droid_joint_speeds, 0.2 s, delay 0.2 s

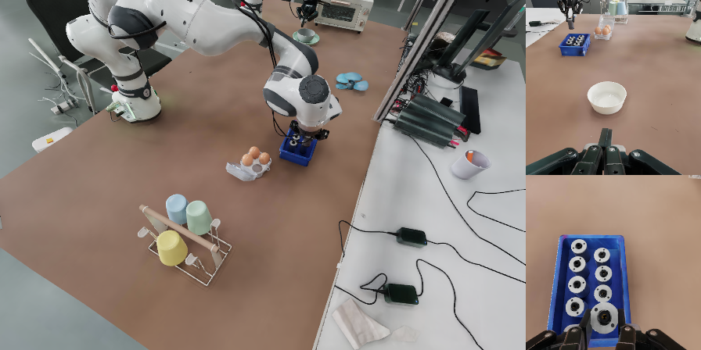R joints -22 50 29 -76 9 121 -100, 738 -426 136, -1 50 -87, 100 7 3, 30. L joints -95 44 94 -149 -100 81 143, 421 308 201, 8 -86 -51, -100 -9 0, 0. Camera 832 -1083 769, -21 54 -82, 89 45 6

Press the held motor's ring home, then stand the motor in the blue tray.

[0.00, 0.00, 0.00, 0.00, 0.00, 0.00, 0.00, 1.00, 0.00, 0.00, 0.00, 0.00, 0.00, 0.00, 0.00, 0.99]
